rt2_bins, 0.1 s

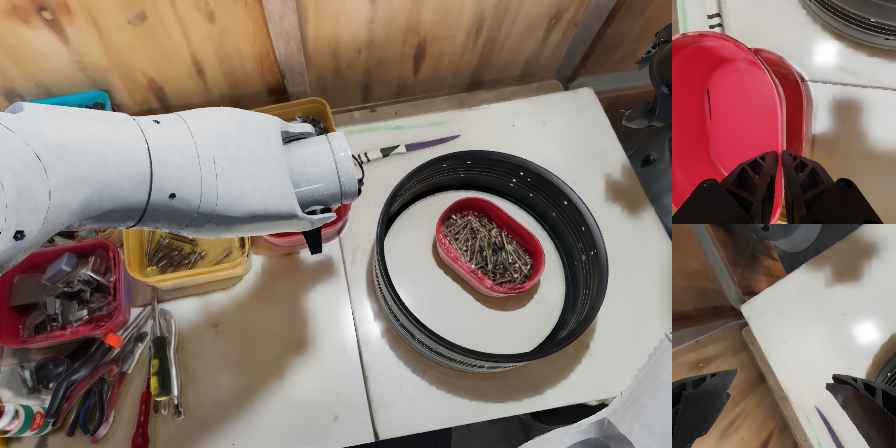R 494 -579 249, 40 -14 -91, -78 47 -42, 78. L 427 -49 133, 30 3 -95, -95 -9 -31, 2. Camera 105 -49 775, 41 -7 -91, -17 -99 0

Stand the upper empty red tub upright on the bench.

0 128 128 128 128 128 128 1 128 127 137 127 128 128 255
